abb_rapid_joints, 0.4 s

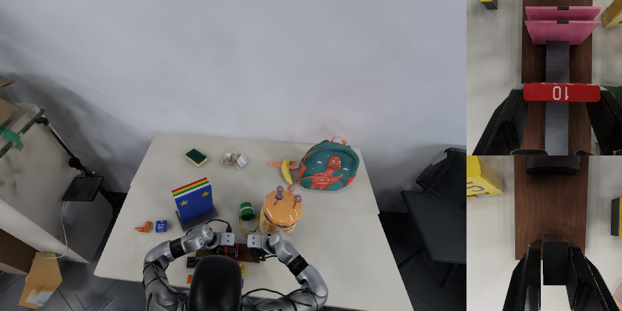R joints -47 -64 39 -13 13 36 67, 254 -133 31, 0 43 -90, 100 -1 0, 14. L joints -63 38 -51 -14 -15 61 -55, 256 -1 28, 0 -51 -86, -100 1 0, 45. Camera -78 -38 1030, 64 3 -77, 8 -100 3
T_ROB_R: MoveAbsJ [-47.2,-64.4,38.8,-12.6,13.3,35.8,67.0], vmax, fine, tool0;
T_ROB_R: g_MoveTo 13.9;
T_ROB_L: MoveAbsJ [-63.2,37.9,-51.0,-14.2,-14.6,60.6,-55.2], vmax, fine, tool0;
T_ROB_L: g_MoveTo 44.9;

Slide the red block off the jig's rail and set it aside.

T_ROB_R: g_MoveTo 0.0;
T_ROB_L: MoveAbsJ [-57.1,51.2,-46.9,-15.5,-15.8,49.3,-60.3], vmax, fine, tool0;
T_ROB_L: g_MoveTo 40.3;
